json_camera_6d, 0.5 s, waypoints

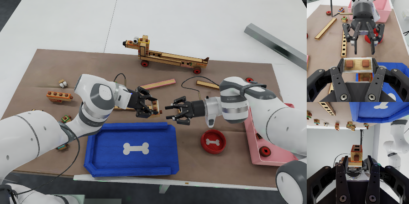R 66 49 890, -99 13 11, 6 87 -50, 47. L 9 20 873, 81 26 53, 6 86 -51, 63. Camera 975, 2 -51 -86
{"right": {"position": [0.066, 0.049, 0.890], "rotation": [0.160, 0.483, 0.861, 0.063, 0.865, -0.498], "gripper": 0.047}, "left": {"position": [0.009, 0.020, 0.873], "rotation": [0.584, -0.440, -0.682, 0.056, 0.860, -0.507], "gripper": 0.063}}

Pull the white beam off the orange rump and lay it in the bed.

{"right": {"position": [0.011, 0.056, 0.900], "rotation": [0.140, 0.486, 0.862, 0.051, 0.866, -0.497], "gripper": 0.048}, "left": {"position": [0.010, 0.021, 0.872], "rotation": [0.584, -0.440, -0.682, 0.054, 0.859, -0.508], "gripper": 0.024}}
